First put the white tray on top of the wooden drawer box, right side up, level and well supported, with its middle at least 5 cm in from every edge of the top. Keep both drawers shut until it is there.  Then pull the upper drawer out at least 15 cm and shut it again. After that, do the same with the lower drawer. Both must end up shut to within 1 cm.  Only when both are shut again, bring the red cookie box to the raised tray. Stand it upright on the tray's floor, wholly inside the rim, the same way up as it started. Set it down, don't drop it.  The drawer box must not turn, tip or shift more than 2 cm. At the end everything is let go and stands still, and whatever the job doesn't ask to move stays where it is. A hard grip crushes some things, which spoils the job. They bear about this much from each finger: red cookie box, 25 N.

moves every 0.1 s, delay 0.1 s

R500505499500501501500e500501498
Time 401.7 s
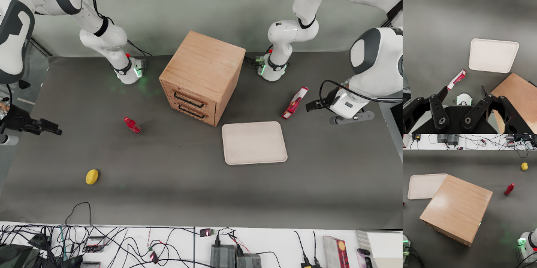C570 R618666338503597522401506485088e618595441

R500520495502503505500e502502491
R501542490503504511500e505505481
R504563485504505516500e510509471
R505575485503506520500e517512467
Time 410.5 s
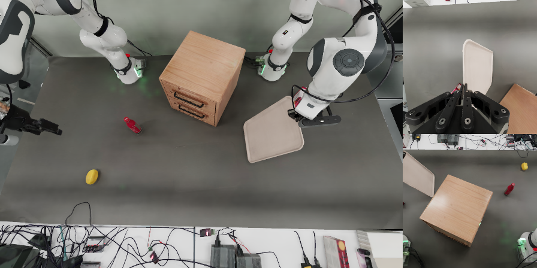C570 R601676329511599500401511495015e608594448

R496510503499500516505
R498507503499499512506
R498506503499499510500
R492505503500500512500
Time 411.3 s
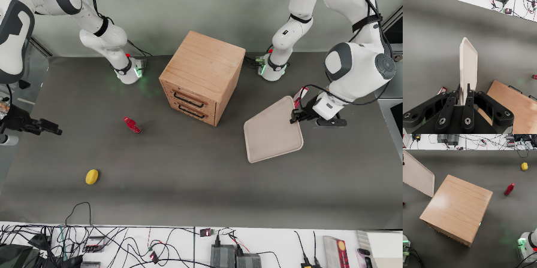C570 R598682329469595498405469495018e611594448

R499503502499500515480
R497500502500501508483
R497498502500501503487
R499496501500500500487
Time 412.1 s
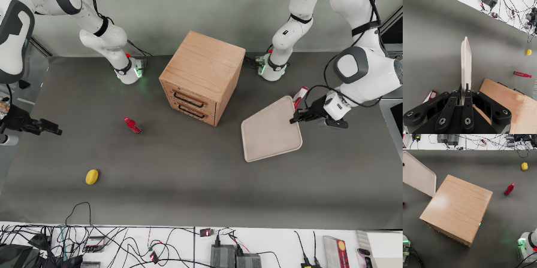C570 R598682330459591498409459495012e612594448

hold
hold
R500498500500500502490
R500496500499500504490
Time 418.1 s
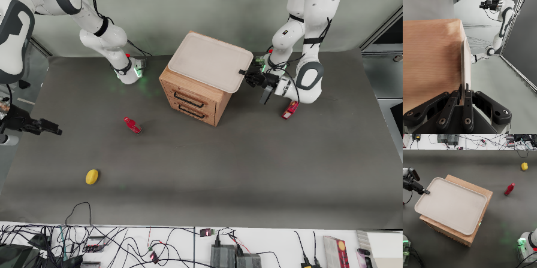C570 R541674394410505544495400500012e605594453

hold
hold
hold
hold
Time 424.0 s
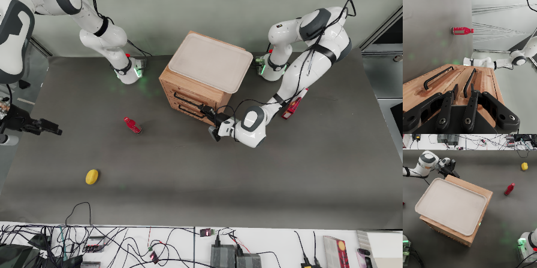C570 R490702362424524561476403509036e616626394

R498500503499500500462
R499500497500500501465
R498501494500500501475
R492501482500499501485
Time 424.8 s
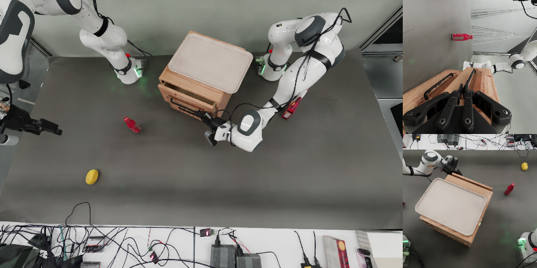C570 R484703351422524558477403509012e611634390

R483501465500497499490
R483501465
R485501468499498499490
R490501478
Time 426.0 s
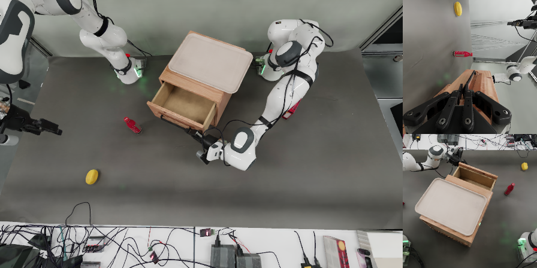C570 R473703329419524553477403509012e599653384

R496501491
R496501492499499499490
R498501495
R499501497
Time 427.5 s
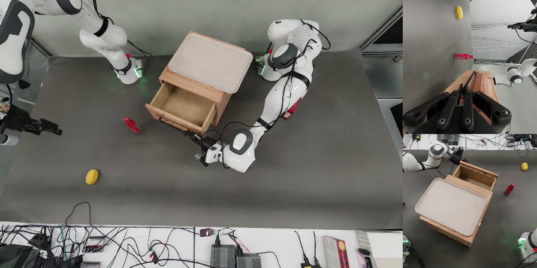C570 R473703327418525552476403509012e599652384

R516500533501503501490
R518500537500503500490
R518499537501504500490
R517499534501503500490
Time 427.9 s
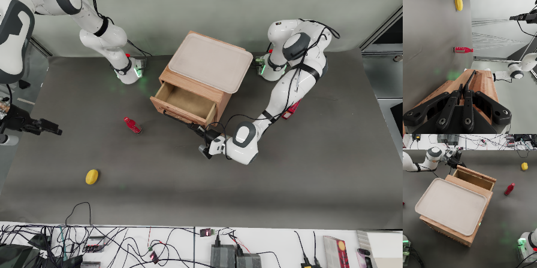C570 R478703339420525555475403509012e606642387

R517499535501503501490
R517499535500503501490
R517499534500503501490
R511499522
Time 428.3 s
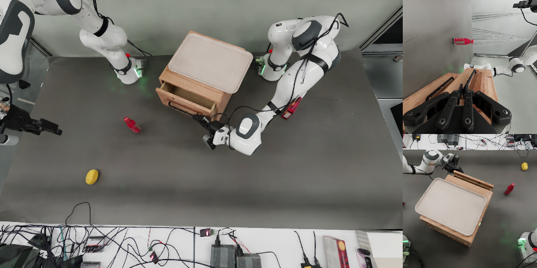C570 R484703351422525558476403509012e611634390

R509499518500502501490
R508499517
R510499520500503501490
R509499518
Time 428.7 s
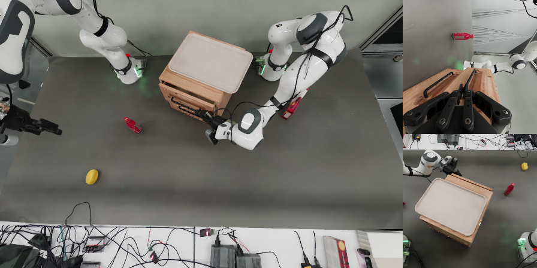C570 R487703357423525559476403509012e614629392

R506499511
R505499510
R505499510
R505498511
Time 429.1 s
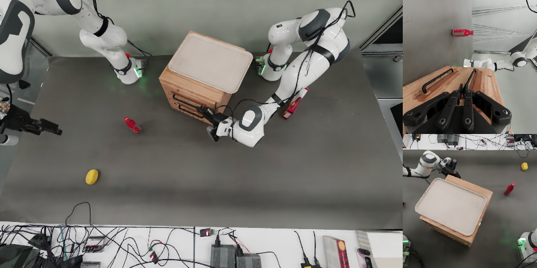C570 R489703360423525559476403509012e615627394

R505498511501502501490
R504498509
R502499505
R500499501
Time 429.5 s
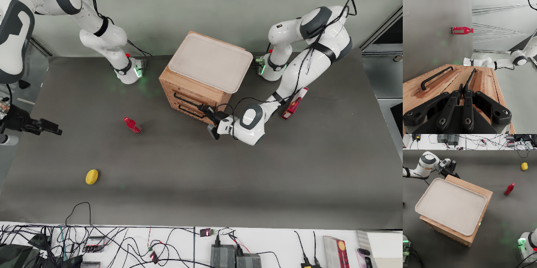C570 R490703362424524560476403509012e616626395

hold
hold
hold
hold
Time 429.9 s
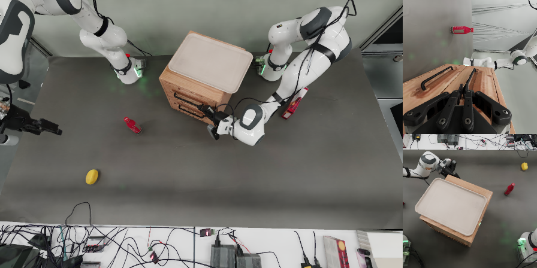C570 R490703362424524561476403509012e616626394

R501499501500500501527
R501499501500500500527
R502499499500500500527
R503499497500500500518
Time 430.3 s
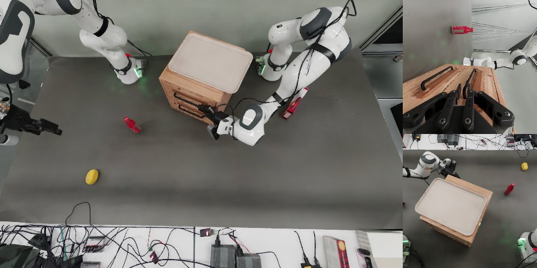C570 R490703362424524561476403509031e616627394

R507499489500500500509
R511500482
R512507479
R511514482
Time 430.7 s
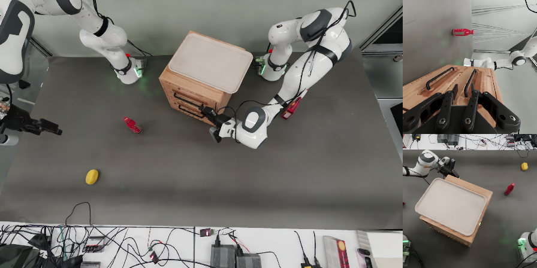C570 R494703356424524560476403509040e616629393

R505526490499500498500
R501532496
R499535500499500497500
R500536500499500498500
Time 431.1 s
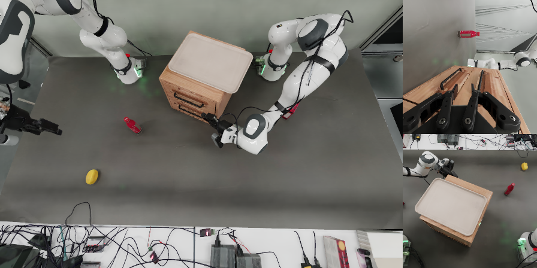C570 R495715354425527560474404510040e616635389

R502534499498500498500
R501529499
R500521500499500498500
R500517499
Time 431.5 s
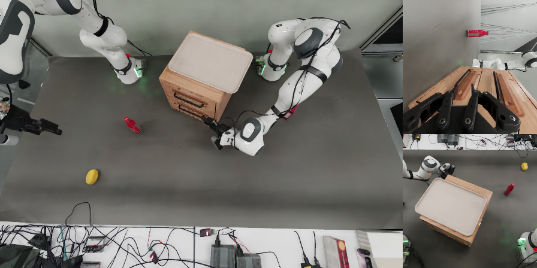C570 R495728354426530560471405511040e614640386

R500514499
R500513499
R501512499500500499500
R500508499
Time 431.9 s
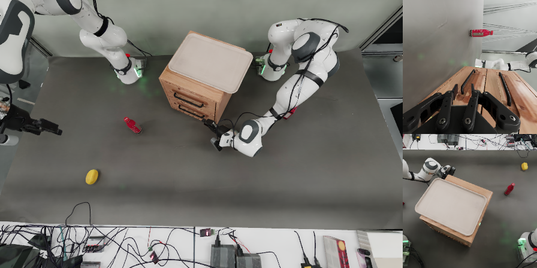C570 R495733354426531560470405512040e613643385

R500506499
R500507499
R501508499
R500507499499500499500
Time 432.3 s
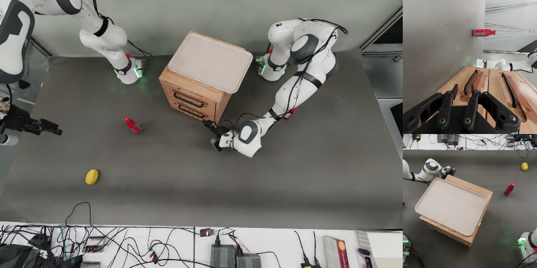C570 R496736354426531560470405512040e613644385

R499505499
R499502499
hold
hold
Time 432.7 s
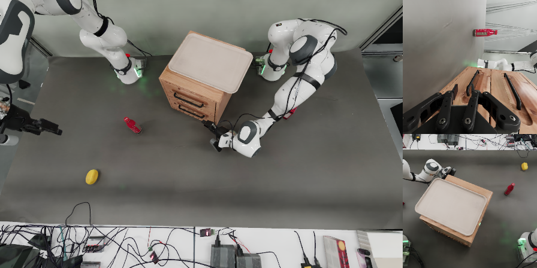C570 R495737354427532560469406513040e612644385

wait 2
R499500504
R496500508
R492500514
R490499517
R490499518
R491500516
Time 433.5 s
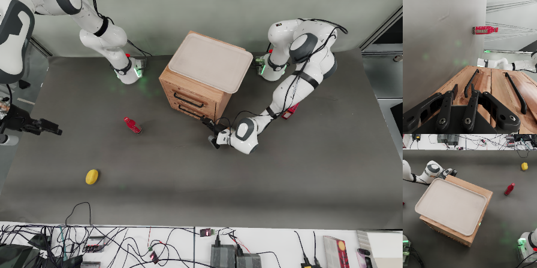C570 R492737361427532560469406512040e611643385

R495500509500500500460
R499500504500500500460
R500499497499499501464
R498500495499499501473
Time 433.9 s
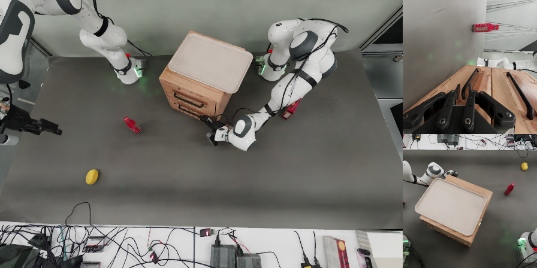C570 R490737363427532560469406513017e611643386

R492500484499498500483
R486500473500498500486
R481500465500497500486
R482500465500498500486
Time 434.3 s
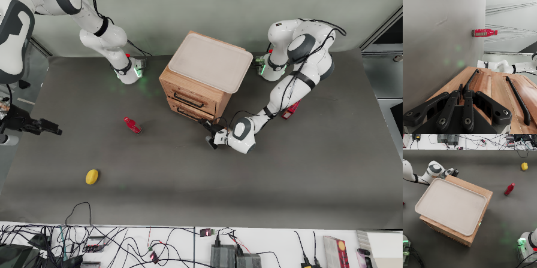C570 R486737353425532557469406513013e607648384

R482500467499497500490
R482500467
R482500467500497500490
R483500469
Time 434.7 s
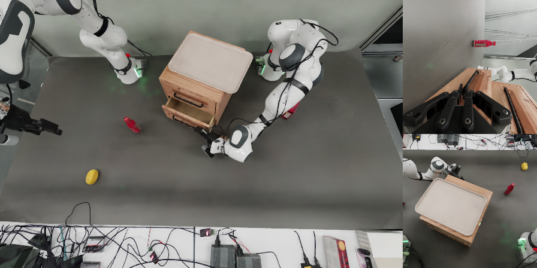C570 R480738341423533555469406513013e603655383

R488500479500498500490
R490500484
R491500486499498500490
R490500484
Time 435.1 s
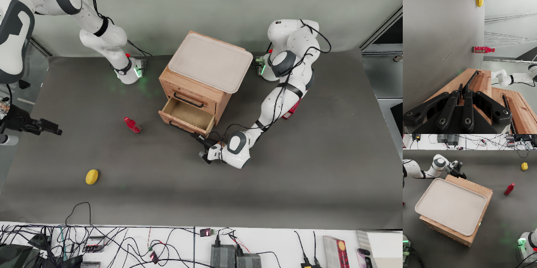C570 R477738334422533553469406513013e598663382

R491500486
R493500490
R494500492500499500490
R495500493
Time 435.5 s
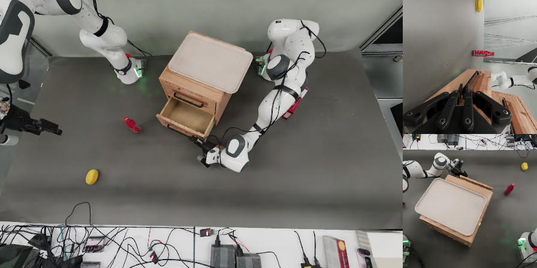C570 R475738329422533552469406513013e594668383

R494500493
R494500492
R494500493500499500490
R496500496
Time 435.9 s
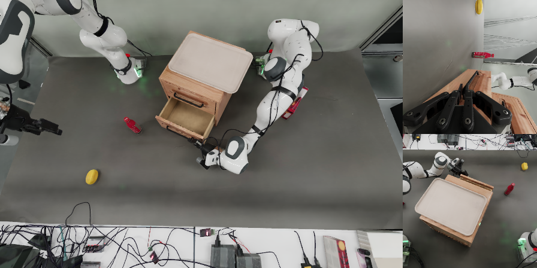C570 R473738327421533552469406513013e592671383

R497500499
R498500500
R498500500
R498500500
R498500500
R498500500
R498500500
R498500500
R498500500
R498500501
R498500501
R498500501
R501500507
R504500513
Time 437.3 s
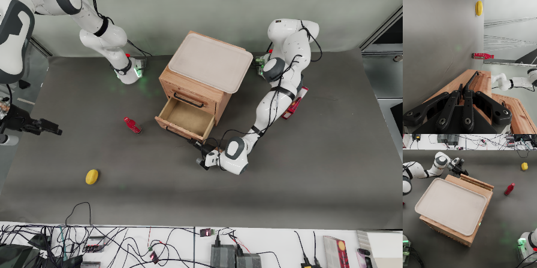C570 R473738326421533551469406513013e593670383

R510500525501502500490
R514499533502503500490
R516499537501504500490
R516499537500504500490
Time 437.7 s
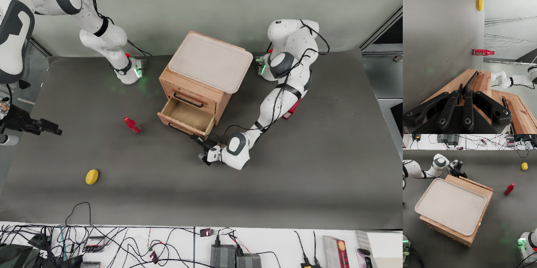C570 R478738336422533553469406512013e599661382

R517499536501504500490
R516499535501503500490
R516499535501503500490
R515499533500503500490
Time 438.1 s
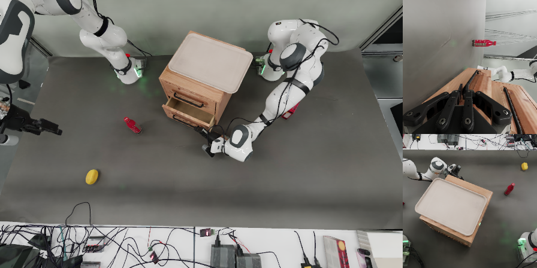C570 R485738350424533556468406512013e606650383

R510499523
R508499519500502501490
R508499518
R509499520500503501490
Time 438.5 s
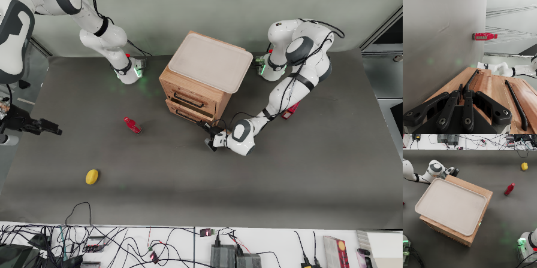C570 R488737356425533557468406512013e609646384

R508499517
R505499510
R504499509
R504499510
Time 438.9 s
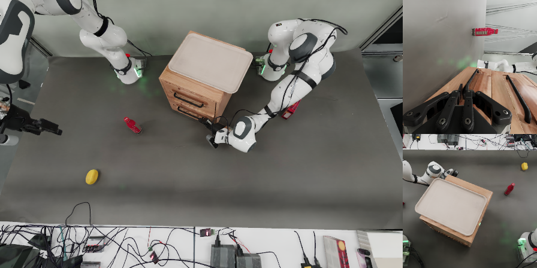C570 R489737360426533558469406512013e611643385

R505499511500502500490
R505499511
R503499508
R502499504
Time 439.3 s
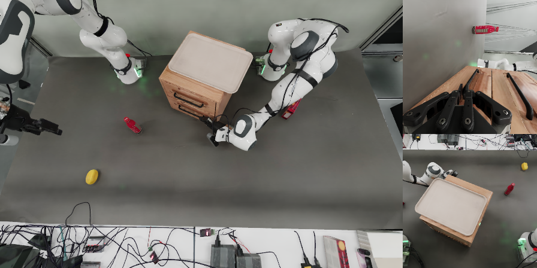C570 R491737363426533559468406513013e612642386

R500499501
hold
hold
hold
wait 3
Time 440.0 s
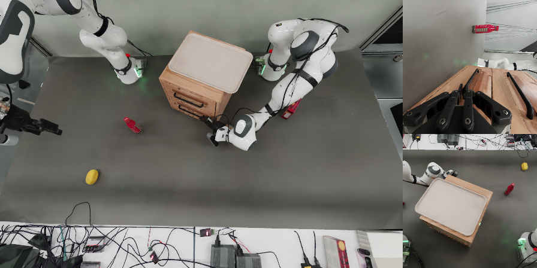C570 R491737363427533559468406513013e612642386

hold
R500499501501500501540
R500499501501500501540
R502499498500500500540
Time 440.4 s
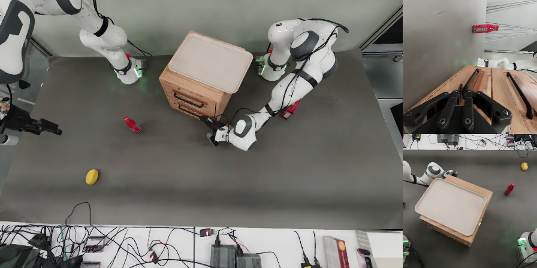C570 R490737364427531560469406512023e612642386

R505501492499499500540
R511501484500500500540
R515502477500500500538
R518489471498499497529
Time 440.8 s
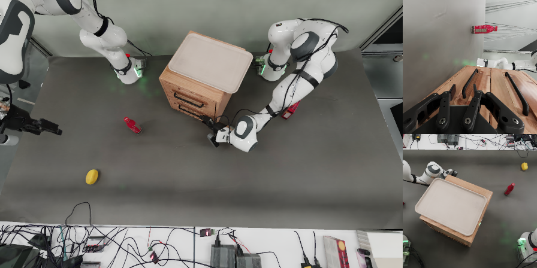C570 R494736356426532559469406513064e613640386

R517476474497499495520
R516459479495499493510
R516453480494498492500
R517453480494497491500
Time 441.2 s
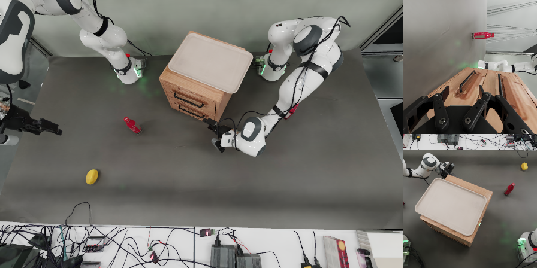C570 R499722348428542556461410518079e614633390

R517453481494497491500
R513464485495498493500
R511474489497499495500
R506491495
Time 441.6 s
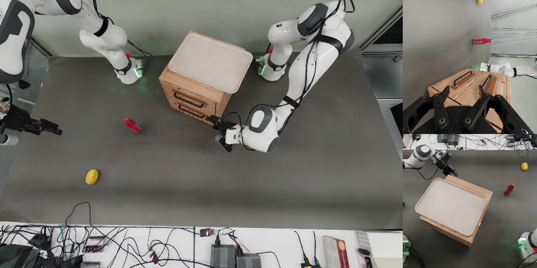C570 R504705342432553550452416524079e614623397

R504499497
R502503498
R502502498
R502501498
